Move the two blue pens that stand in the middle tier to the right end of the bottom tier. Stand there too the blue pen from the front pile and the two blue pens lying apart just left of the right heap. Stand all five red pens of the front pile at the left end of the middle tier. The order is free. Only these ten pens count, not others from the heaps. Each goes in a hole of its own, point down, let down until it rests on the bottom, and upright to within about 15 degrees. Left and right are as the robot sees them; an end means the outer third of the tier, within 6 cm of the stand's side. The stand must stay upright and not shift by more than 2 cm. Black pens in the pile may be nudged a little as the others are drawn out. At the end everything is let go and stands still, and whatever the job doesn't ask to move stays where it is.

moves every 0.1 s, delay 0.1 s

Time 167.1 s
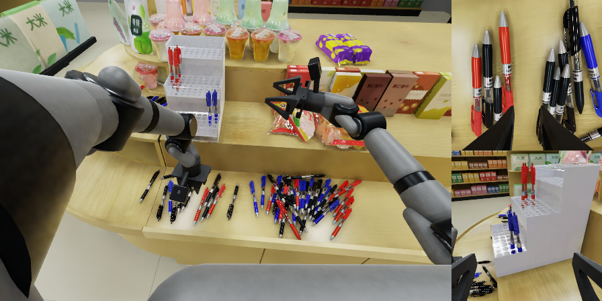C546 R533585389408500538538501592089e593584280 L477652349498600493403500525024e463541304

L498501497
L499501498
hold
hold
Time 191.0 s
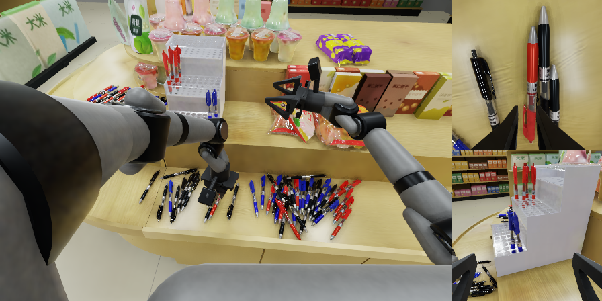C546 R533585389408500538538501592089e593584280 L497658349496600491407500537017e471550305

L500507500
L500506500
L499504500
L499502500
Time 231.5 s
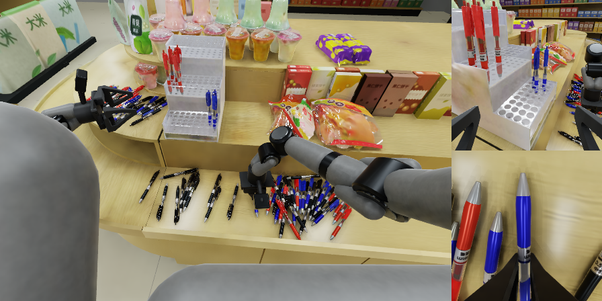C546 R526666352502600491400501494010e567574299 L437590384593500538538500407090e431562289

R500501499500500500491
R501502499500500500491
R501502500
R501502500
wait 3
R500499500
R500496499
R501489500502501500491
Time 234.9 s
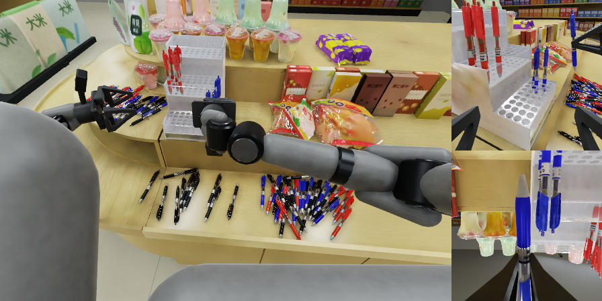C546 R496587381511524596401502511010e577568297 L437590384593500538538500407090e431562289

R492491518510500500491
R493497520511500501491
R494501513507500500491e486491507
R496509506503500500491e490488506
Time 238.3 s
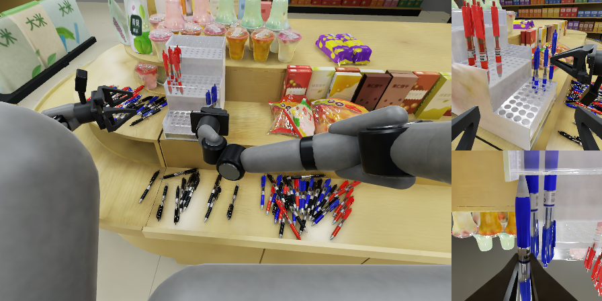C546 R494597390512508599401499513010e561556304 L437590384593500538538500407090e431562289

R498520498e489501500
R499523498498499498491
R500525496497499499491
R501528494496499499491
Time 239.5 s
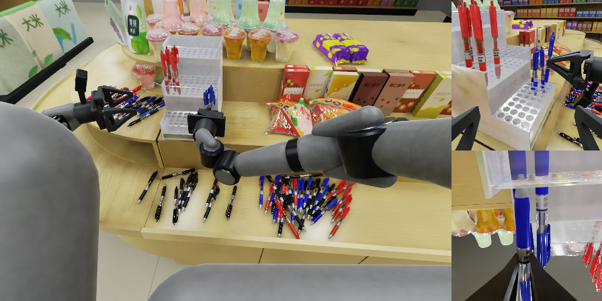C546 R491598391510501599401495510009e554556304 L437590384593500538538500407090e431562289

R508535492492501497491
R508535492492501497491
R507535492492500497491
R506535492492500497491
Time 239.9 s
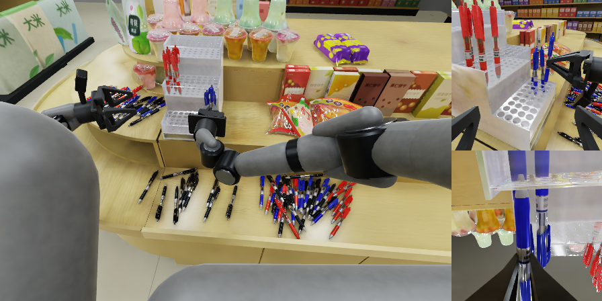C546 R492598392511501599401495511009e554556304 L437590384593500538538500407090e431562289

R505535491492500497491
R503535491492500498491
R503535490492500498491
R502534490492499498491
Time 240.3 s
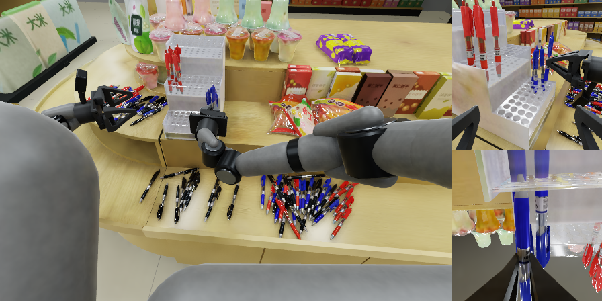C546 R493599392512501599401496512009e554556304 L437590384593500538538500407090e431562289

R501534489492499498491
R501534489492499498491 B502499495
R500534489492499498491 B502499494
R500500500500500500491 B500500500
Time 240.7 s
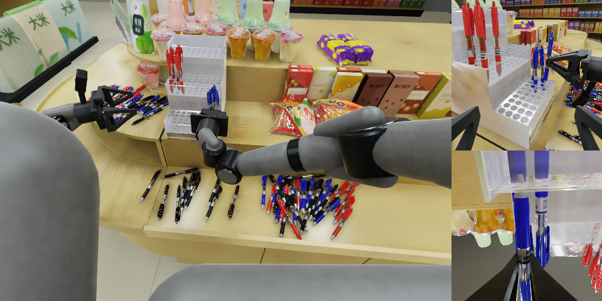C546 R494599392512500599401496512009e554556304 L437590383593500538538500407090e431562289

hold
R500498499
R499499499
hold
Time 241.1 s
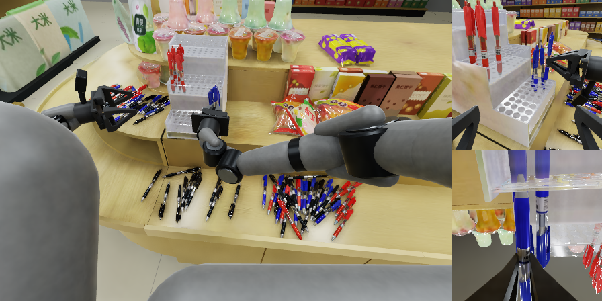C546 R495598392513501599401496513009e555555304 L437590384593500538538500407090e431562289

R498501499
R498500500
R498498500
R498496500
R498491499
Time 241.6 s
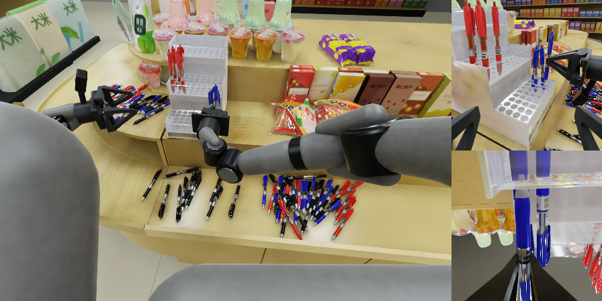C546 R495598392513501599401497513009e555554304 L437590384593500538538500407090e431562289

R499486500
R500485500
R504487499498501499491
R505487498497501499491
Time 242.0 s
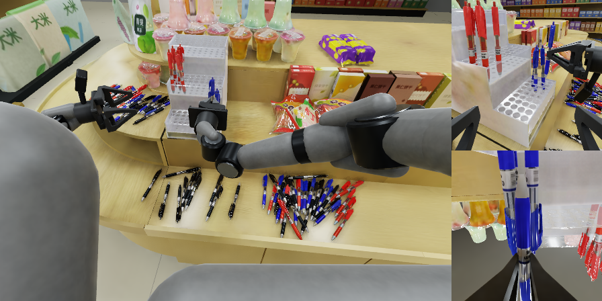C546 R493592392511502599401497511009e557550305 L437590384593500538538500407090e431562289

R504485497496501500491
R504491497496501500491
R504496498497501499491
R504507499
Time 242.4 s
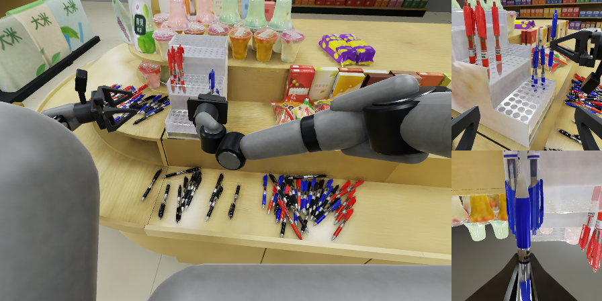C546 R493587390511506599401498511009e560545305 L437590384593500538538500407090e431562289

R503512500
R502511500
R501511500
R500510499
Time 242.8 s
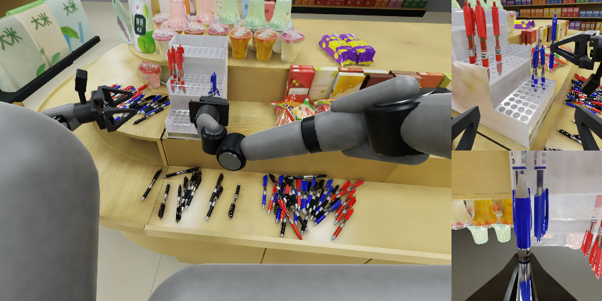C546 R494589390512507599401498512009e560546305 L437590384593500538538500407090e431562289

R500512499
R500512499
R499511499
R499510498
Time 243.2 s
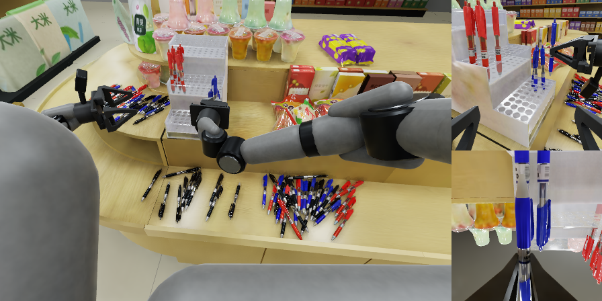C546 R495592390513507599401498513009e559547305 L437590384593500538538500407090e431562289

R499507499
R499505499
R499504499
R498504499
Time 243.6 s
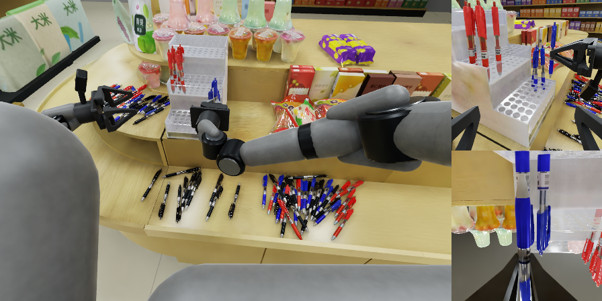C546 R495593390513508599401498513009e559548305 L437590384593500538538500407090e431562289

R498504499
R499504499
R499503499
R500502500
hold
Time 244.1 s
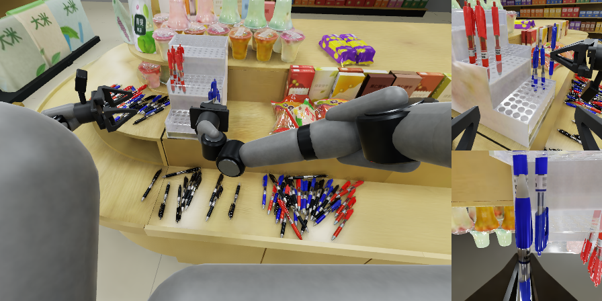C546 R494594390512508599401498513010e559549305 L437590384593500538538500407090e431562289

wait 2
R500502500
R500503500
R500505500501500499491
R500507500
R500509499
R499510499
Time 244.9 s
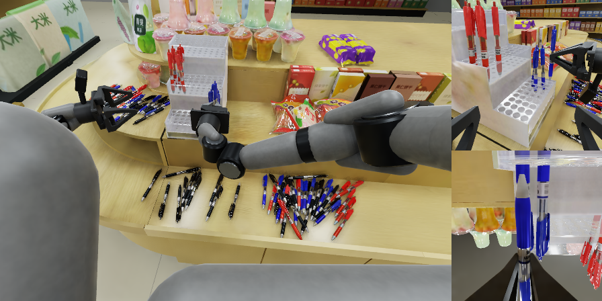C546 R495596390513507599401499513010e558551305 L437590384593500538538500407090e431562289

R499511500
R499513500
R499515499
R499515498
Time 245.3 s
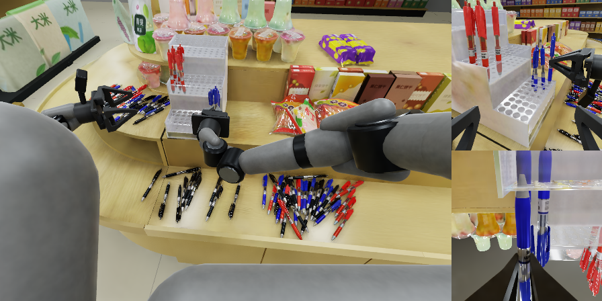C546 R495600390513506599401499513010e557553304 L437590384593500538538500407090e431562289

R499511499
R499509500
R499508500
R499509499
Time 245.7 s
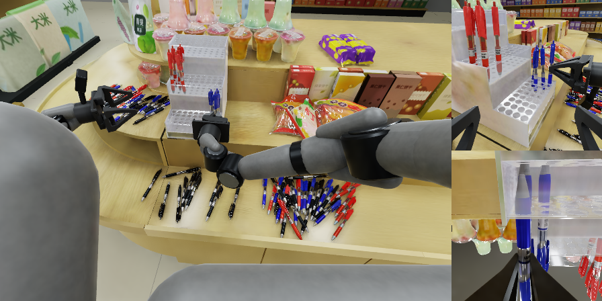C546 R495604390513506599401499513010e556556303 L437590384593500538538500407090e431562289

R499508499
R499507500
R499507500
R499504500
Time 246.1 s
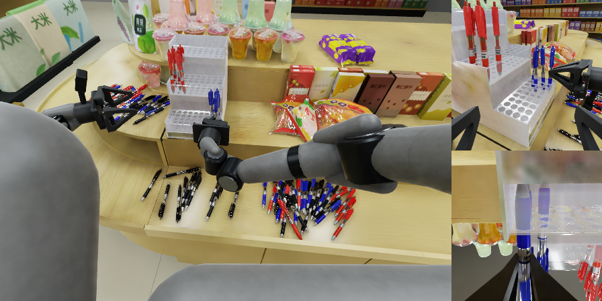C546 R495607390513507599401499513010e555558303 L437590384593500538538500407090e431562289

R499502500e496498500
R499502499e496498500
hold
hold
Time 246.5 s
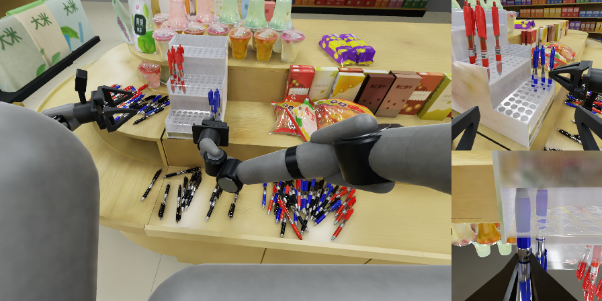C546 R494607390512506599401499512010e554558303 L437590384593500538538500407090e431562289

hold
R501501500500500500514
R501501500500500500508
R501501500500500500506
hold
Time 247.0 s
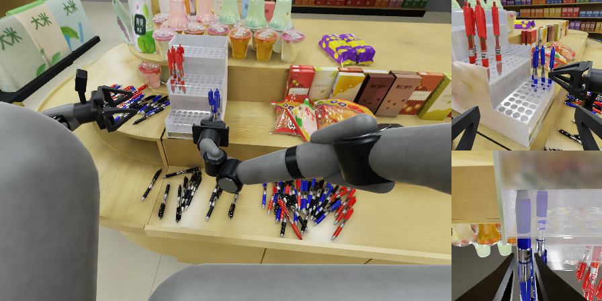C546 R494608390512506599401499512018e554558303 L437590384593500538538500407090e431562289

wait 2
R499501498
R499501496
R500501490499500500500
R500500485
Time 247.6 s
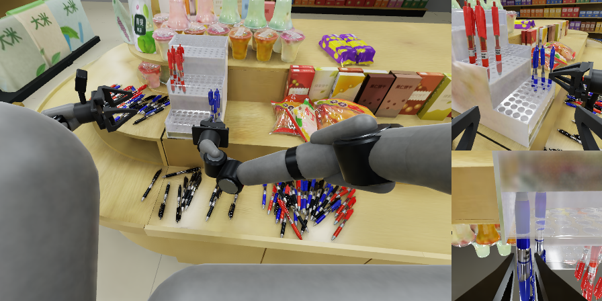C546 R494608388511506599401499511018e554558303 L437590384593500538538500407090e431562289

R503502481495501501500
R507504479491502501500
R511505479487501501500
R515507480484501501500
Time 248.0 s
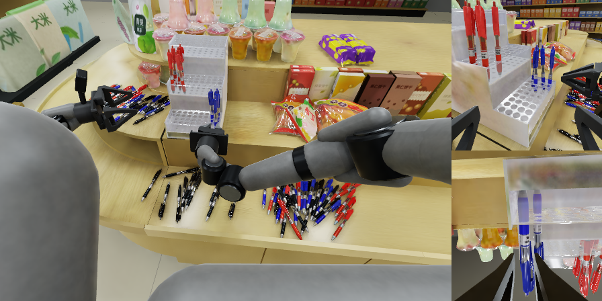C546 R494609378511520598401497511018e560554303 L437590384593500538538500407090e431562289

R521509484483502501506
R522509486483502502506
R523509488482501502500
R524510489482501502500
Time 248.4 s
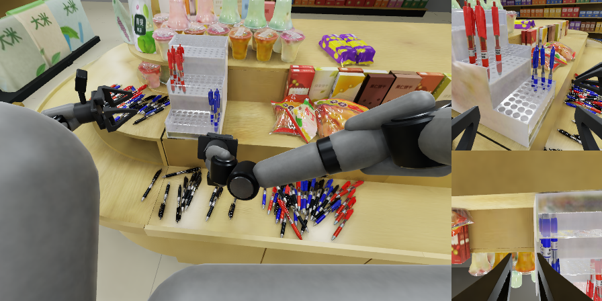C546 R500614371512542590401497514022e569548303 L437590384593500538538500407090e431562289

R526510491483501502500
R526511492483501502500
R526512493482501502500
R526512494482501502500
